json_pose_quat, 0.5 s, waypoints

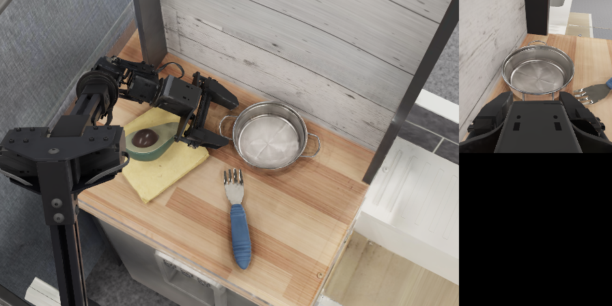R 371 55 32, 24 -85 -46, -97 -25 -2, 50. Camera 31 -142 843, 35 19 -92, 48 -88 0
{"arm": {"position": [0.371, 0.055, 0.032], "rotation": [0.309, 0.674, -0.527, 0.416], "gripper": 0.050}}

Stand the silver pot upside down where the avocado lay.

{"arm": {"position": [0.371, 0.051, 0.028], "rotation": [0.310, 0.676, -0.528, 0.411], "gripper": 0.000}}
